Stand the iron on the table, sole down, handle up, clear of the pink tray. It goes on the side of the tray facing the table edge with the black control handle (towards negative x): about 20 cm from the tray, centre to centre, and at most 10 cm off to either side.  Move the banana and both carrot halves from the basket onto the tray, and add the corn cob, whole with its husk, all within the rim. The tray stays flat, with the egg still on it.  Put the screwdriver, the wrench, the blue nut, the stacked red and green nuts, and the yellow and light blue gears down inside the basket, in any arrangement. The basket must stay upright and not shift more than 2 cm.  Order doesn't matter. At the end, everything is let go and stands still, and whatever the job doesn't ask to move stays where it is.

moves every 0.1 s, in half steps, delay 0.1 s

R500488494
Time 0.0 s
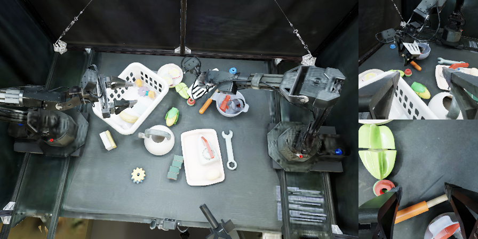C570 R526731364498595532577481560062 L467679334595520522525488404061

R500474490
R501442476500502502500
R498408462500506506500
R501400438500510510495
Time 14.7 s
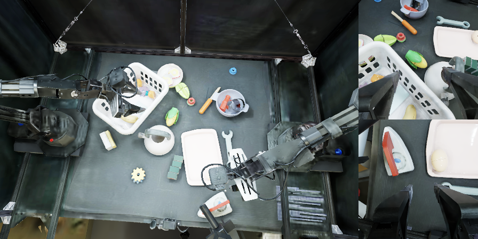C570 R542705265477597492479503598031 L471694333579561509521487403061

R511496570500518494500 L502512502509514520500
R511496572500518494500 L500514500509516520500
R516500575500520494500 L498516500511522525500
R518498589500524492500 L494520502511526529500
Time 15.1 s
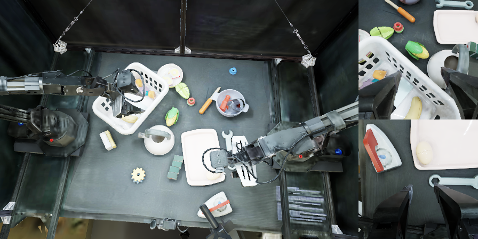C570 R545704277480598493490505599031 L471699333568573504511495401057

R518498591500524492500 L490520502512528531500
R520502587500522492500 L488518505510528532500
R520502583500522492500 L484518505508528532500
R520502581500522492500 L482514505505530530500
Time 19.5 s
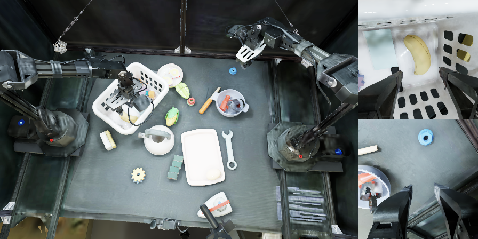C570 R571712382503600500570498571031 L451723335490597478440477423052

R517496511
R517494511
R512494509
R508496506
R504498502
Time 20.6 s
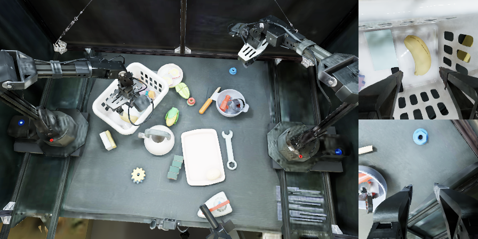C570 R574712383504600501571497570031 L451724335492597478440477423052

L486548491496496504500
L488546491496498504500
L488540491496498504500
L490534490
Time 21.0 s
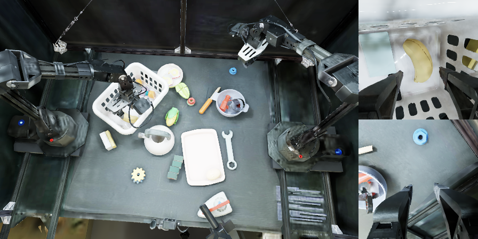C570 R574712383504600501571497570031 L451729334492597477441477422052

L490532492
L488530491
L488530491
L490528490
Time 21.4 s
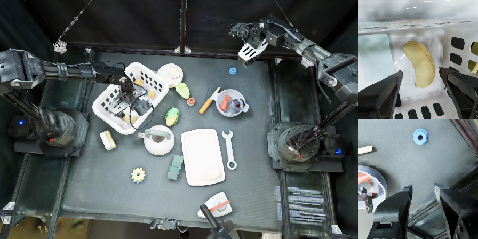C570 R574712384504600501571497570031 L451733334493597476442476422052

L489526488
L490520490
L490516492
L488514495
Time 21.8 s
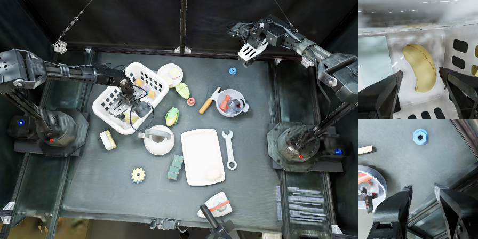C570 R574712384504600501571497570031 L451734333493597476442477422052

L488512495
L490510494
L492510494
L492508496500500504460
L494506496500500504460
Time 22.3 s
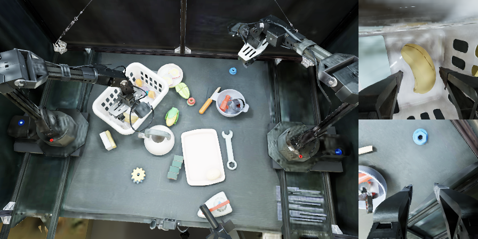C570 R574712384504600501571497570031 L450735333491597476442475422046

L496504498500500502461
L498502498500500502465
L496502500500500502465
L498502500500500500465
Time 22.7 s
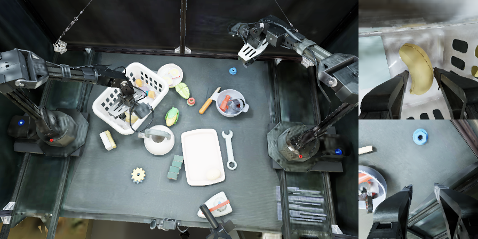C570 R574712384504600501571497570031 L450735332491597476442475422035

hold
hold
L496502500
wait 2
L496502498
hold
L500488506
L503474512
L507446524500498500490
L518420537502496498490
L530390543504484494490
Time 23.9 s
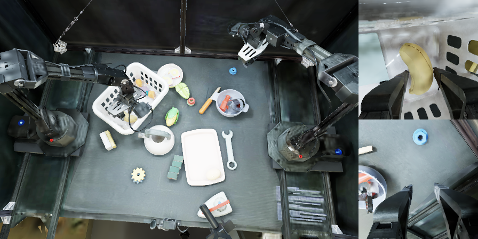C570 R574712384504600501571497570031 L449730334487596475442472423035

L534374538504474492490
L540368532506470492490
L543370526504472492490
L557388515504474490490
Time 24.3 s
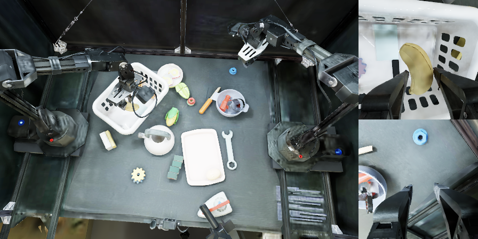C570 R574712384504600501571497570031 L453714338491596475453473416035

L568402505504476490490
L580426492504478492490
L585446484502480492490
L571462483500486492490
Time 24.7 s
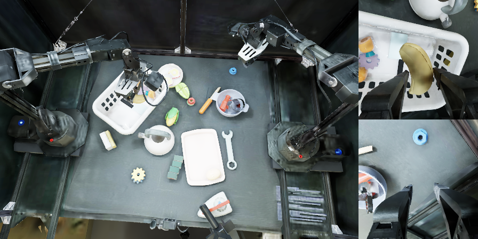C570 R574712384504600501571497570031 L465700337497597475468476408035

L573472482500486492490
L579474480502482494490
L579476478502484494490
L581478476500484492490
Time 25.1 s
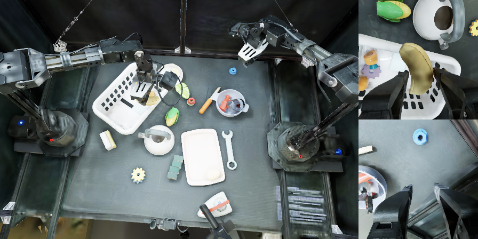C570 R574712384504600501571497570031 L476698334500597475477476406035

L585482476500482492490
L581484478500484490490
L583484476502484490490
L585488472500482490490
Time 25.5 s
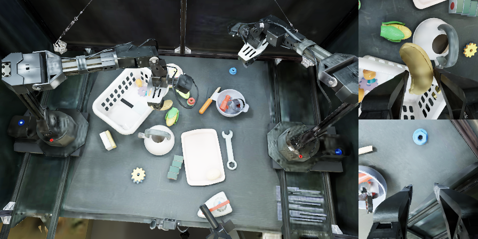C570 R574712384504600501571497570031 L489699329503597475487476404035

L577486476500484490490
L577488476500484490490
L581490474500482490490
L573488476500484490490
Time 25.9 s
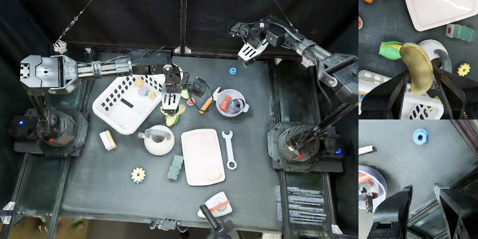C570 R574712384504600501571497570031 L499701325506597475496475403035

L571492475500484490490
L575496472500482490490
L573496474500484490490
L567508473499484488490
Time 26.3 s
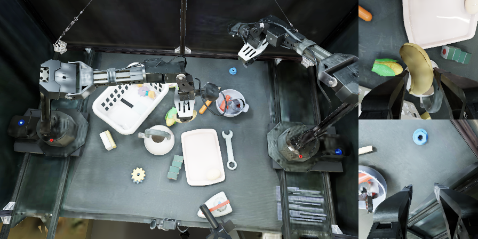C570 R574712384504600501571497570031 L510705320509596475506475403035

L561520471499482488490
L553518475499484488490
L537526478500488490490
L521536481500492490490
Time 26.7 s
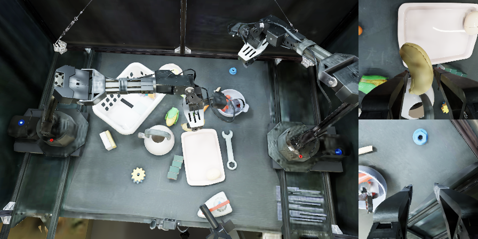C570 R574712384504600501571497570031 L518714314513596475515474405035

L511538485500494492490
L511544485500496492490
L513542487502498492490
L515540485500498494490
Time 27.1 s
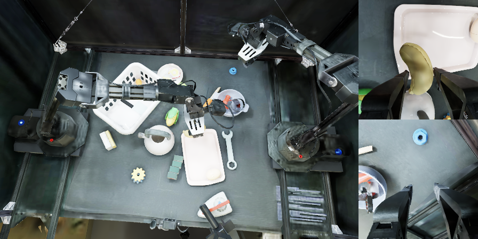C570 R574712384504600501571497570031 L519723312515596476517473405035

L513532487
L512512493
L514504497502500494490
L514502497502500494490
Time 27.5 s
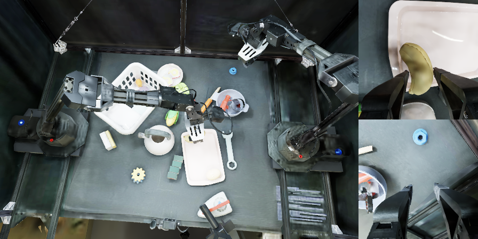C570 R574712384504600501571497570031 L520732309515596476518473405035

L516500497502500492490
L514496497500500494490
L514494501500500494490
L516492501500500494490
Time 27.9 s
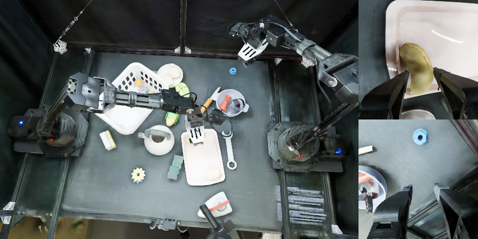C570 R574712384504600501571497570031 L520736308515596476518473405035

L516492501502500492490
L518494499502500492490
L516496499502502494490
L512494501
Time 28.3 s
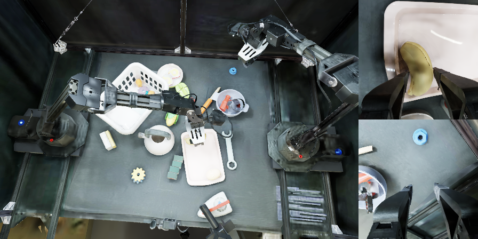C570 R574712384504600501571497570031 L521736308516596475518473405034

L512494499
L510494500
L512492499
L510492502502500496517
L510492502502500496517
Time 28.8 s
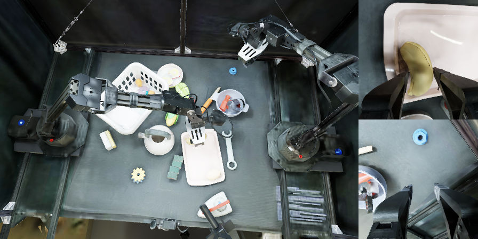C570 R574712384504600501571497570031 L521737308516596475518473405035

L510490502502502494515
L512480501500500492500
L512480505500500494500
L508482506
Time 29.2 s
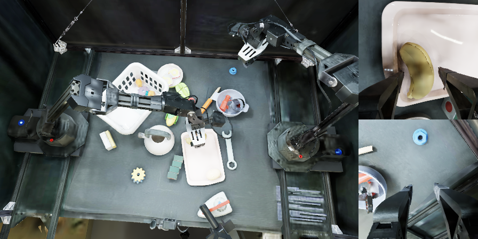C570 R574712384504600501571497570031 L521738307515596476517473405050

L508480504
L508482504
L508484502
L506484504
L504486504
L504488504
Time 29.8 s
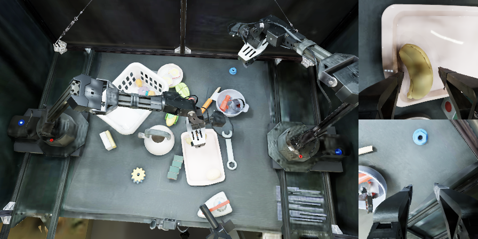C570 R574712384504600501571497570031 L522737307516596476517473405050

L504492502
L502496502
hold
hold
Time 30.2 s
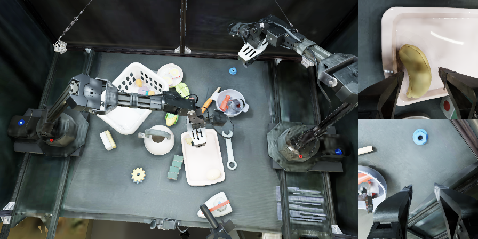C570 R574712384504600501571497570031 L522736308517596476517473405050

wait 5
L496490504
L492478508
L481452521504502500500
L472430535508504500500
L460414546516508501500
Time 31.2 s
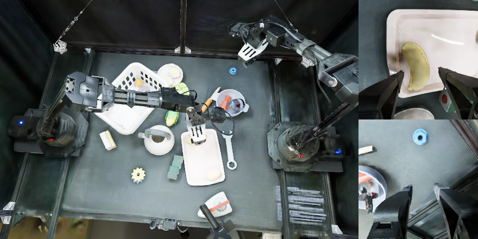C570 R574712384504600501571497570031 L521730310518595476516474405050

L452406550520510501500
L449418555522512503500
L449430555520512503500
L443456555520510503496
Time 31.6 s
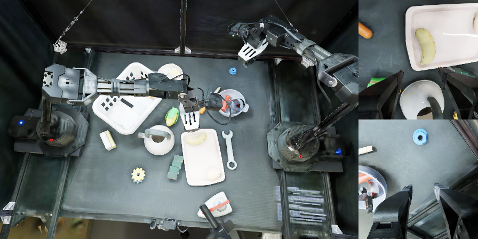C570 R574712384504600501571497570031 L514710320519597487508486401050

L435474555518508503500
L450494538512506503500
L450498536512504503500
L442502541512506505500
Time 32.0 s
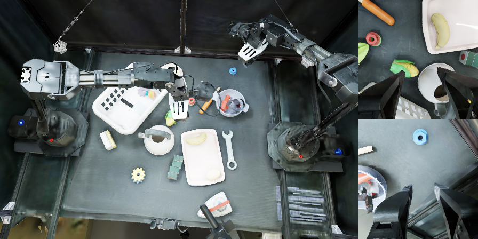C570 R574712384504600501571497570031 L505704328519598495504494400047

L446500537512506505500
L444500541512506505500
L436502541514508505500
L442502539514506505500
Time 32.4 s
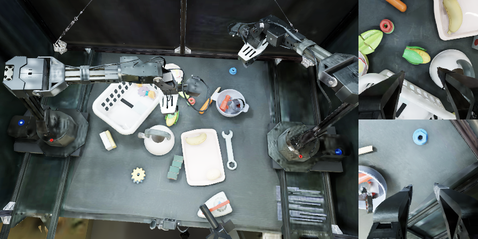C570 R574712384504600501571497570031 L497701334519598501500501400047

L438504543514506505500
L434506545514506505500
L438510541512506505500
L436514541514506507500
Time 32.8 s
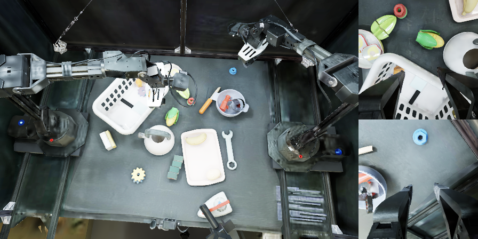C570 R574712384504600501571497570031 L487698341519598509495510401047

L432518541514506507500
L442520537512506507500
L442532535512506507500
L436542535512506509500
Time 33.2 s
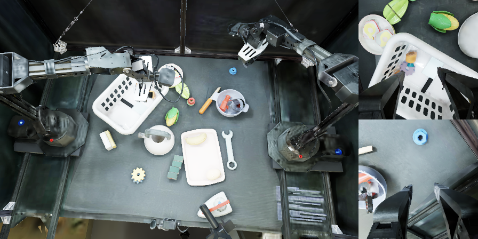C570 R574712384504600501571497570031 L477697348520597516491519402047

L440564537512506509500
L450578536510504510500
L469566524506504508500
L487566515502502508500
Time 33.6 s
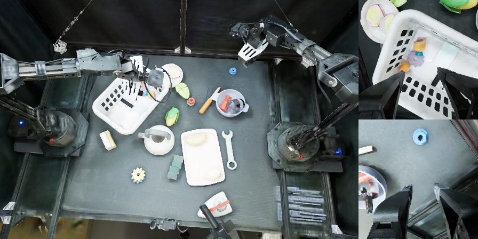C570 R574712384504600501571497570031 L468704354519595524487526404047

L496566510500500506500
L498572510498500508500
L496570508496500510500
L496566506496498510500
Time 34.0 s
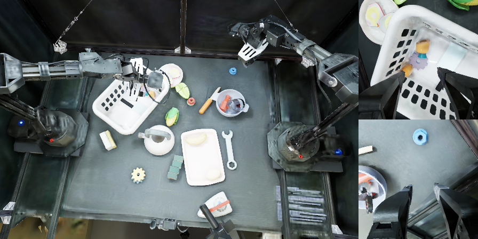C570 R574712384504600501571497570031 L469709356521595525487528405047

L494562504496498510500
L494556502496500510500
L494554502496498510500
L494554500496498510500
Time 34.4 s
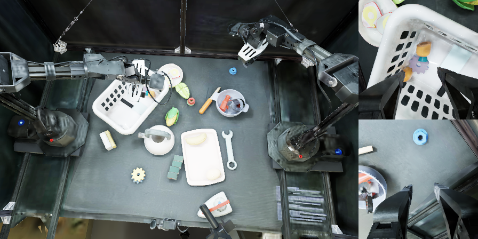C570 R574712384503600501571497570031 L470713357521595524486527405047

L492554498496500510500
L494550500496498508500
L492544498496498510500
L490538498496498510500
